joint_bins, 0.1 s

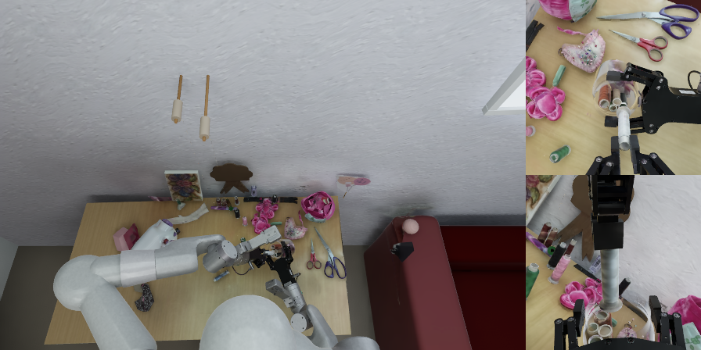R joints -29 11 -22 -98 -37 -17 -19, 379 -73 119, 95 31 4, 23 -79 57, 66. L joints -87 39 104 -119 -98 41 22, 349 -25 188, 25 -49 -84, -90 -44 -1, 11. Camera 43 -19 1314, 48 -1 -88, -5 -100 -1

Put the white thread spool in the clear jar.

128 128 128 128 128 128 128 161 130 128 128 128 130 125 127 0
